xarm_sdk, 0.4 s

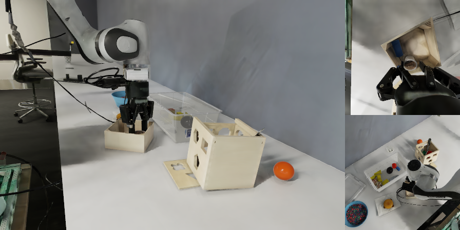R 446 70 54, 0 -15 -99, 87 48 -8, 57. Camera 208 -636 356, 44 85 -31, 90 -44 5
arm.set_servo_cartesian([446.4, 69.6, 53.9, -175.6, 7.2, 119.4])
arm.set_gripper_position(554)

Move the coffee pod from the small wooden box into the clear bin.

arm.set_servo_cartesian([441.6, 68.4, 58.0, -175.8, 7.2, 119.1])
arm.set_gripper_position(553)
